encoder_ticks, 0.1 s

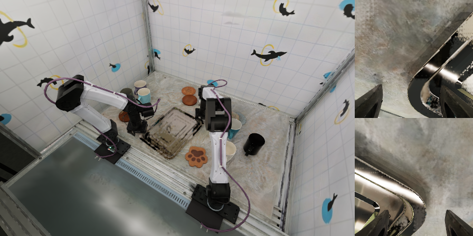R joints 32 137 113 -68 0 4, 391 -67 23, -1 -1 -100, 46 -89 1, 56. L joints -39 70 30 -50 0 -65, 118 211 20, -1 1 -100, 45 -89 -1, 56. Camera -249 -264 783, 58 34 -74, 51 -86 0
2408,3605,3337,1279,2046,2092,56,1601,2843,2384,1473,2046,1311,56

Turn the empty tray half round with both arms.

2407,3615,3336,1294,2046,2097,56,1603,2858,2385,1496,2046,1309,56
